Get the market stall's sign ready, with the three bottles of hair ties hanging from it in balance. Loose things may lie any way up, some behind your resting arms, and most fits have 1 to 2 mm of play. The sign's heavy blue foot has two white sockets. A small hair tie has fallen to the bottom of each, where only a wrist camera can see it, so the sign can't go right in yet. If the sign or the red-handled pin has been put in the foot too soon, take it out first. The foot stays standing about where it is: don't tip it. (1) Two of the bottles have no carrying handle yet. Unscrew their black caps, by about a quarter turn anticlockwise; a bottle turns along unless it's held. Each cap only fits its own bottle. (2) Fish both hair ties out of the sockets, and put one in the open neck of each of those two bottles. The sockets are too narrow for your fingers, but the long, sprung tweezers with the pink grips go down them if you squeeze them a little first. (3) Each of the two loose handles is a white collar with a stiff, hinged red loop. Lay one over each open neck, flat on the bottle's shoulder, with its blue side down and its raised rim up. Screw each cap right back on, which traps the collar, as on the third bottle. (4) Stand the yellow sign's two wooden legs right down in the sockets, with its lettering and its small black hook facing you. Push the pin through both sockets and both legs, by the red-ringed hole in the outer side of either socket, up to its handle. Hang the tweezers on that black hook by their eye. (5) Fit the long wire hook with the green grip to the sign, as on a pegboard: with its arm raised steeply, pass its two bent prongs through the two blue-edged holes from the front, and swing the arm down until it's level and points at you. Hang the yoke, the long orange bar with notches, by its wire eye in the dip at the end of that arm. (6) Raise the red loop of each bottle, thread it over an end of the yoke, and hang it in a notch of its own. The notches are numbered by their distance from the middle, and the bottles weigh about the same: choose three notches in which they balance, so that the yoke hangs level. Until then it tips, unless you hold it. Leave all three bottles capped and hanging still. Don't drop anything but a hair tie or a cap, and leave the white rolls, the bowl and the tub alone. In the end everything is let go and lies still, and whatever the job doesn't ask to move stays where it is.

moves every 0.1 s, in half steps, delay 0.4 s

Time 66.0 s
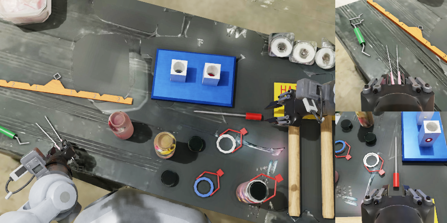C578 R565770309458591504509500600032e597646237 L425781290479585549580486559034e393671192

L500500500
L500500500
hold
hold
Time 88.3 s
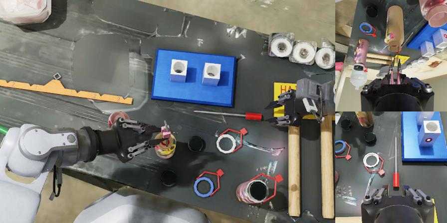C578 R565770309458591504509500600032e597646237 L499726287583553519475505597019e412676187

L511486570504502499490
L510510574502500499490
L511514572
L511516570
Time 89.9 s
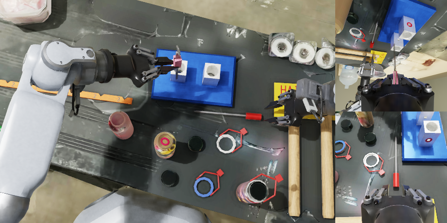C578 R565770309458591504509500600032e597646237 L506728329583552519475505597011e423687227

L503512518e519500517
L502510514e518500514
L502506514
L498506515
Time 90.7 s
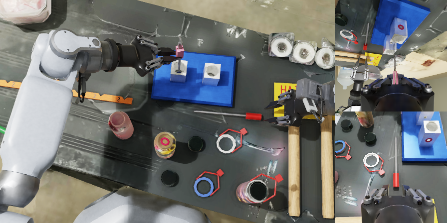C578 R565770309458591504509500600032e597646237 L507734337584552518476505597011e427686235

hold
hold
hold
hold
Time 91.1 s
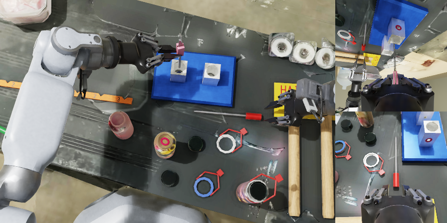C578 R565770309458591504509500600032e597646237 L508735339584552518476506597011e428686237

L499528502504500501490
L499550504507500502490
L499560498503502503490
L501532498
L502524499
L500524500e513500503
L499530498e515500502
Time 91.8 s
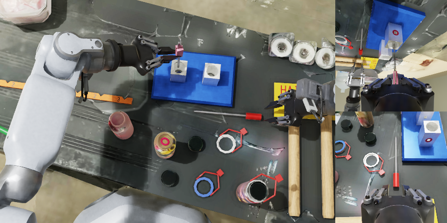C578 R565770309458591504509500600032e597646237 L507741340583552520476502597011e428686237

L502522499
L499518502
L499514502
L498514501
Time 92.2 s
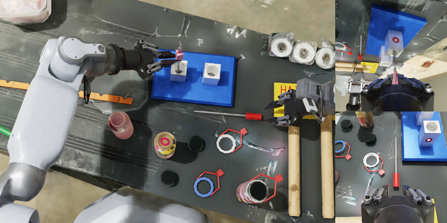C578 R565770309458591504509500600032e597646237 L507747339583552520477501597011e429686238

L500516500
L500516500
L500508500500498500514
L501502502500500500508
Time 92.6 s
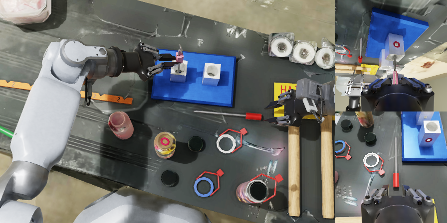C578 R565770309458591504509500600032e597646237 L508751339583552519477501597011e430686239

L500500500500500500505
hold
hold
hold
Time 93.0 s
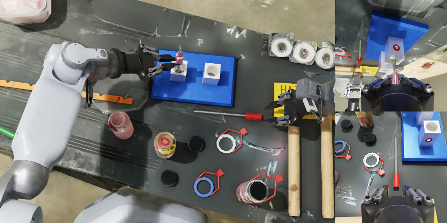C578 R565770309458591504509500600032e597646237 L508753340583552520476501597016e431686240

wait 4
L499506498
L499512498
L499516498
L502516499
L502508501499500498480
L501504502498500499480
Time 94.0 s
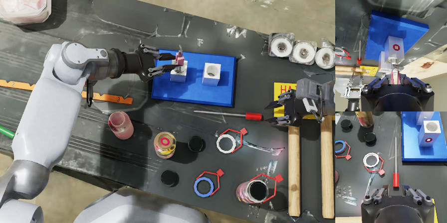C578 R565770309458591504509500600032e597646237 L508753340583552520476501597020e431686240

L500504500498500501483
L499504498498500501483
L499504498500500500483
hold
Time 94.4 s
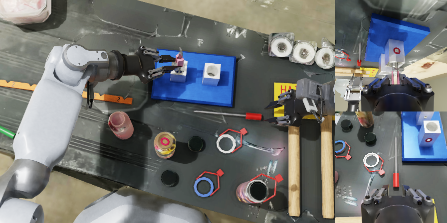C578 R565770309458591504509500600032e597646237 L508755339583552520476501597018e431686240

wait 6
L499466498
L499430498
L504402505
L504398505
L492400492
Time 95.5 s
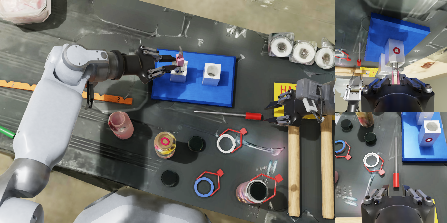C578 R565770309458591504509500600032e597646237 L507755339583552520476502597018e431686240

L481400483502496499490
L465422470502492499490
L460440459504492499490
L457458456502494499490e460498438
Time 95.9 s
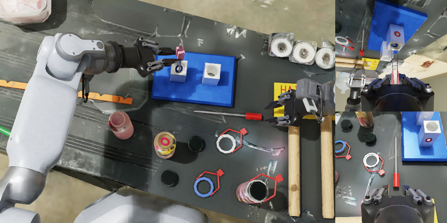C578 R565770309458591504509500600032e597646237 L507739339583552519476503597018e429686235

L459458455502494499490e461494440
L457460456502492499490
L461460455502492499490
L457466456502492499490
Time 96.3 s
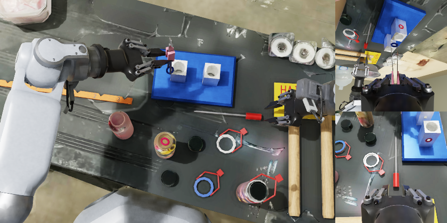C578 R565770309458591504509500600032e597646237 L500726332582552524471503596018e425687225

L456470452502492499490
L453476451500490500490
L455480450501490498490
L453486451501490498490
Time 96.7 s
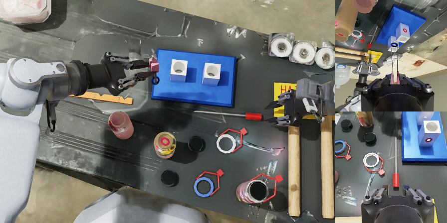C578 R565770309458591504509500600032e597646237 L491719323580553529465502594018e420685212

L454492453500492500490e486474433
L472490473e487482460
L479492477502496499490
L480492479
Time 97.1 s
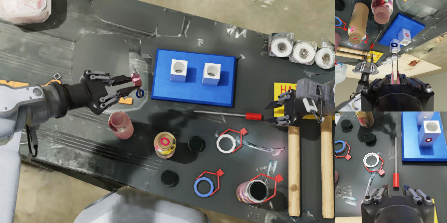C578 R565770309458591504509500600032e597646237 L482716313578552534459502591018e417682198

L479496475500496500490
L483492482
L488492485502496499490
L491492490
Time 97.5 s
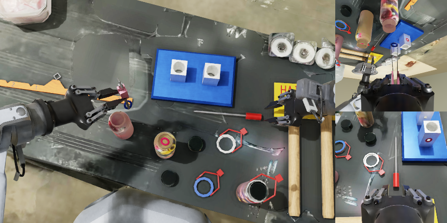C578 R565770309458591504509500600032e597646237 L475716307577552537455502589018e416678189

L493494489
L492492492501498498490
L491494490
L493494491
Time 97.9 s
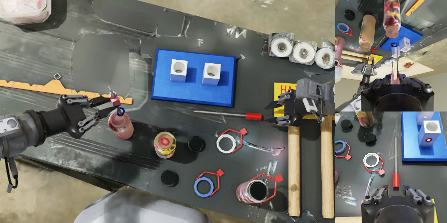C578 R565770309458591504509500600032e597646237 L472716303575553539453502588018e416675183

L498492494
L501492498
L502492501
L502494501
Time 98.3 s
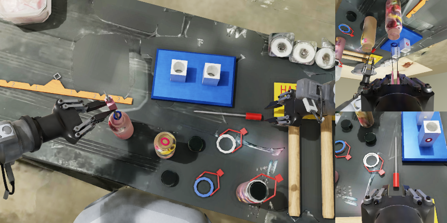C578 R565770309458591504509500600032e597646237 L470716301575552540452502588018e416674181

L504494501
L504494501
L504494501
L504494501
L502494501
L502494501
L502494501
L502494501
L502496501
L502496499
L502496499
L502496501
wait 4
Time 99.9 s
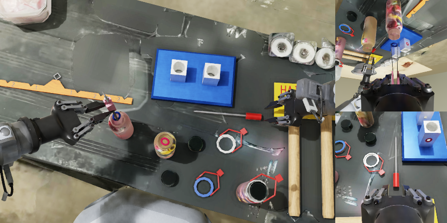C578 R565770309458591504509500600032e597646237 L469715301575552540452502588018e416673180

L500514500
L498530499
L498538499498498501490
L498530499
L500522500
L500520500
L500518500
L500518500
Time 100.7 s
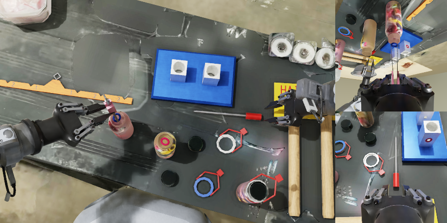C578 R565770309458591504509500600032e597646237 L469720300575552540452502588018e417674180

L501518502
L500518500
L500512500
L500506500
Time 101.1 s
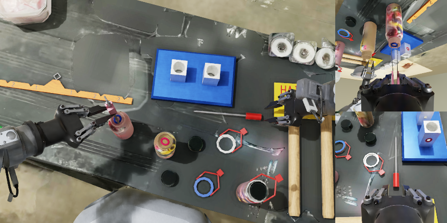C578 R565770309458591504509500600032e597646237 L469723300575552540452502587018e417674180

hold
hold
hold
L500502500500500500514
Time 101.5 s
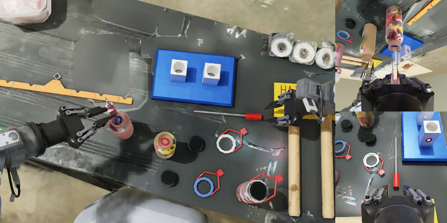C578 R565770309458591504509500600032e597646237 L469725300575552540452502587018e417674180

hold
L500500500500500500496
L500500500500500500490
L500500500500500500492
hold
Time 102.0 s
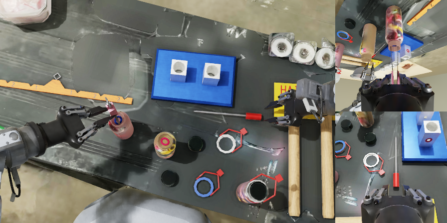C578 R565770309458591504509500600032e597646237 L469726300575552540451502587023e417674181

hold
hold
hold
hold
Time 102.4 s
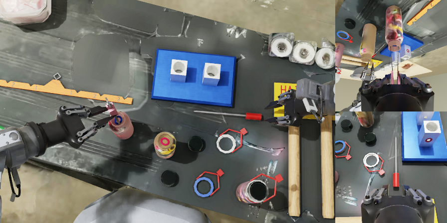C578 R565770309458591504509500600032e597646237 L469726300575552541451502587020e417674181

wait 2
R516500491497516497500 L500494500
R531498485492532494500 L500488500
R539496477490538492505 L500484500
R534496480492536492505 L499484498
R532496479492534492506 L498484499
R533496478492536494500 L497484497
R532494481492534494500 L497458497500500500480
R533496478492534494500 L497436497500500500480
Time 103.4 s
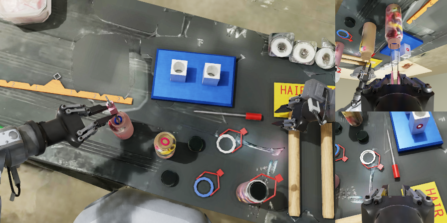C578 R572770306464593507532505595035e602645231 L470724301575552541451502587020e417674180

R518496489495520497500 L496448501502500501489
R521498486495522495500 L498478501501500502490
R531496485492532494500 L497498497498500501490
R537496477492536492507
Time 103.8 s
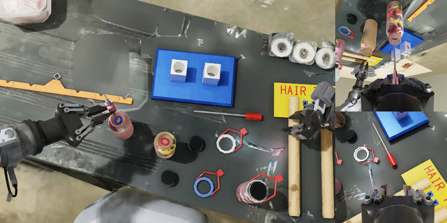C578 R579769302471595510555508583039e605643224 L470718300575552540451503587011e417674180

R538496479492536492507
R532496479490536494507
R536496480492536492500
R538496481492536492500
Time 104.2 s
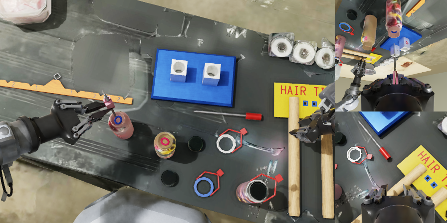C578 R585769299478597510572509569040e607643220 L470713301575552541451502587011e416673180

R536496480492536492500
R544494480491534490505
R544496473489534491505
R541496476489532491505e508450537
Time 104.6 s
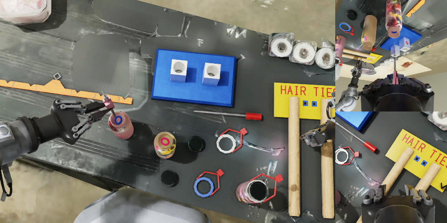C578 R593768295486599509588509546047e609641216 L469713301575552541451502587011e416673180

R536496480492524492500e504462530
R528496488494518493500
R516500491497510497500
R513500494497510497500
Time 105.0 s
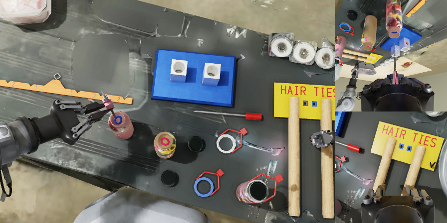C578 R600768291493600506598506520052e612631221 L469713300575552541451502587011e416673180

R515498494497512497500e499482519
R517498493497512497500e500480521
R521498494496512495500
R521500492496512495500
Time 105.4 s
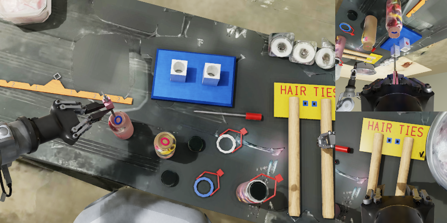C578 R605767289497600502600503508053e613627225 L469713300575552541451502587011e416673180

R513498494497510497500
R507498496498506499500e498486515
R506500498e498486515
R507500502
